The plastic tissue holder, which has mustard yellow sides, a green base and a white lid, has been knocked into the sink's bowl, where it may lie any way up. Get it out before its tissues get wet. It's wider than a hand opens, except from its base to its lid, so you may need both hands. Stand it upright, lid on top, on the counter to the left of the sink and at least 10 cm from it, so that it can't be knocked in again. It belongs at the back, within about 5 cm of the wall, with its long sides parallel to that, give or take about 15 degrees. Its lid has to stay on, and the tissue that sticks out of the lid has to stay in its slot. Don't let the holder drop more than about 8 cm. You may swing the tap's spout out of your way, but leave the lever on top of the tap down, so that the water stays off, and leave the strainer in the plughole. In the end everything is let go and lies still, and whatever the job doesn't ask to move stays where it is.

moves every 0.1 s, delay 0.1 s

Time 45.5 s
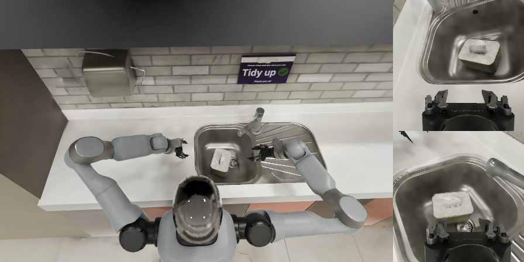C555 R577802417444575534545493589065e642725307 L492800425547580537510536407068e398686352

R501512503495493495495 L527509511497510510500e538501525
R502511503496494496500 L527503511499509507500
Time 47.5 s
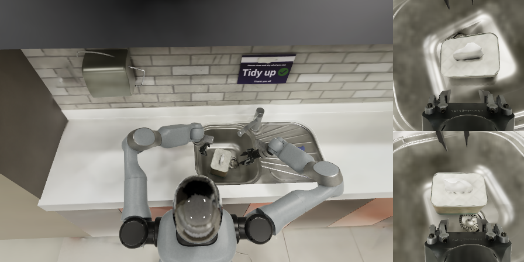C555 R569832422448583518530498595057e632718339 L521830435530594516471525408058e435712378

R498504502 L502506502
R498504502 L502506502
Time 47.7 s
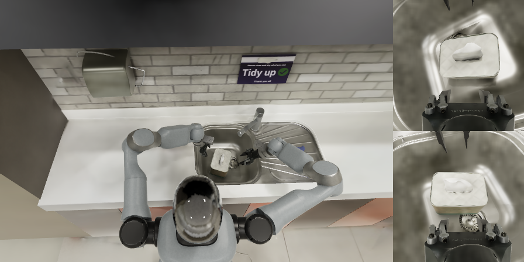C555 R568833422448583518530498595057e631719339 L521831436530594516471525407058e435713378

R499502501 L502503501
R499501501 Le496506501
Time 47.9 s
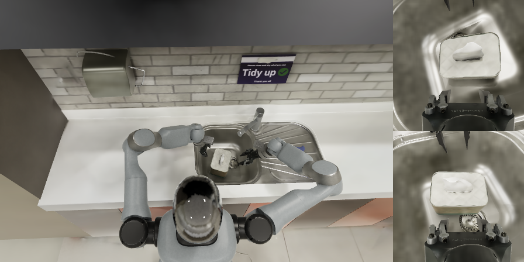C555 R568834422448583518530498595057e631719340 L521832436530594516471525408058e435714379

Le496505500
hold
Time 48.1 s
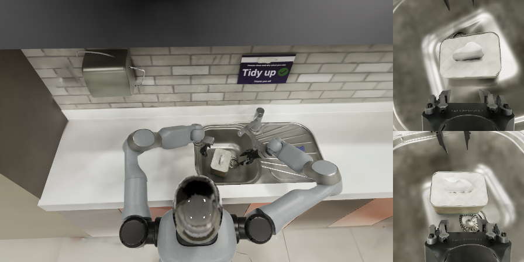C555 R568834422448583518530498595057e631719340 L521832436530594516471525408058e434715379

hold
hold
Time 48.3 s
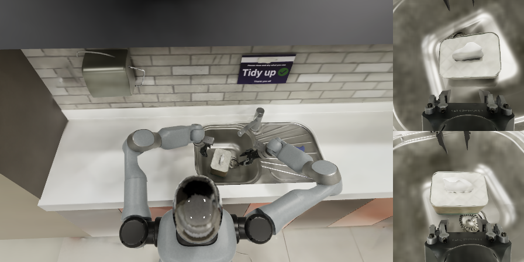C555 R568834422448583518530498595057e631719341 L522832436530594516471525408058e434716379

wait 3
R494513503500500501500 L503514502
R488527505500500502500 L506528503500500501500
R492522501 L504523500
